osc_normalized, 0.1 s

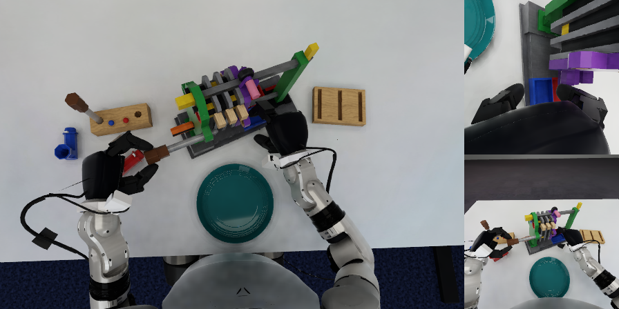R 351 -51 56, 36 58 -73, 77 25 59, 45, tips -14 53 126, -15 108 124, -48 41 56. L 263 163 150, 39 -69 -60, 90 16 40, 25, tips 8 60 123, 10 93 130, 47 35 55. Camera 155 15 692, 20 -1 -98, -3 -100 1

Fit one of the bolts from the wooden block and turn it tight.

[0.000, 0.000, 0.000, 0.000, 0.000, 0.000, -0.07, 0.000, 0.000, 0.000, 0.000, 0.000, 0.000, 0.000, 0.000, 0.000, 0.007, -0.015, -0.004, -0.019, 0.044, 0.008, 0.94, 0.000, 0.000, 0.000, 0.000, 0.000, 0.000, 0.000, 0.000, 0.000]
